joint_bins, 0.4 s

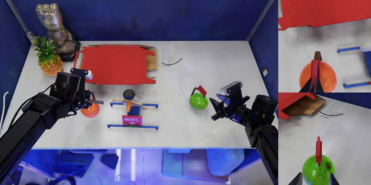R joints -21 78 41 4 -43 -24, 381 -324 152, 81 40 -43, 45 -90 0, 30. L joints -23 88 78 -39 -6 -6, 399 161 192, 60 -16 -78, -25 -97 0, 4. Camera 4 -4 846, 52 -4 -85, -7 -100 0

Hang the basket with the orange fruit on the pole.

128 128 128 128 128 128 84 99 144 149 115 98 90 0
